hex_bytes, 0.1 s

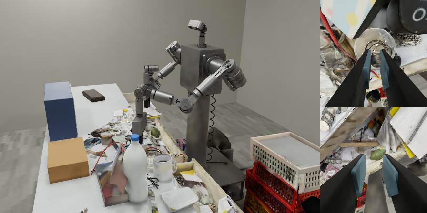R -99 717 1988, 0 100 0, 31 0 95, 25. L -111 724 1418, 0 100 0, 17 0 99, 13. Camera 780, 0 34 94, 100 0 0

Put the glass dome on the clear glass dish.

800800800800800800B507E381B7B0800800800E51
